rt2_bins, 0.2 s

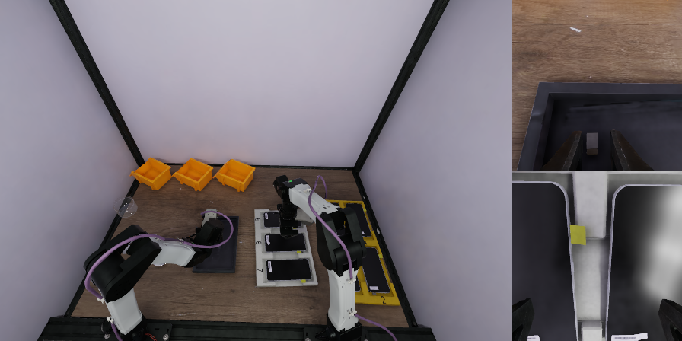R 366 -172 54, -2 -2 -100, -100 -6 2, 87. L 375 130 30, 81 3 -59, 4 -100 1, 18. Camera -83 -48 859, 69 0 -73, 2 -100 1

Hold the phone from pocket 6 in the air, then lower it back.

0 112 127 128 128 127 128 0 128 128 128 128 129 128 200
